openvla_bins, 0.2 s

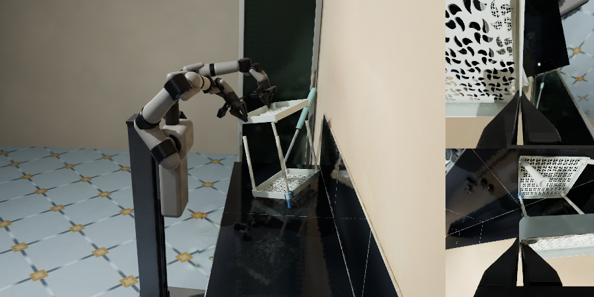R 101 -128 1931, 57 82 -2, 55 -36 75, 4. L 225 -209 2176, 24 93 28, -80 2 59, 3. Base. Camera 925, 0 -94 -34

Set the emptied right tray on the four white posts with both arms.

128 128 128 128 128 128 0 128 128 128 128 128 128 0 128 136 128
